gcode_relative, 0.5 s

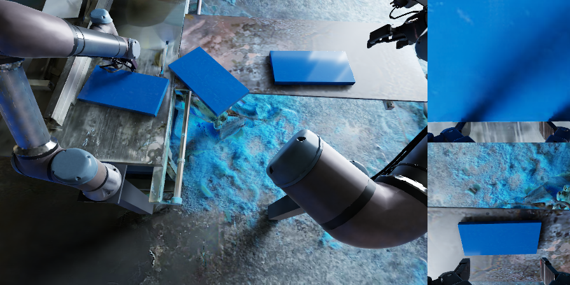R 375 -507 424, 47 1 -88, -2 100 1, 87. L 594 482 4, -1 0 -100, 18 98 0, 88. Camera -205 3 906, 42 0 -91, 4 -100 2

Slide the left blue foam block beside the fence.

T2 G91 G1 X-71.0 Y-13.4 Z0.9 A0.0 B0.0 C4.3 S87.6
